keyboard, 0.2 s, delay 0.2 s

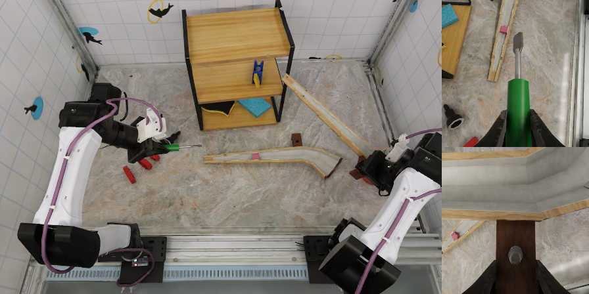R 358 764 352, -19 85 49, 75 45 -49, 30. L -174 686 388, 66 74 13, 18 1 -98, 18. Camera 951, -3 87 49, 100 4 0

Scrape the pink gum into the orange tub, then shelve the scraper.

R> d1 x14 L> x14
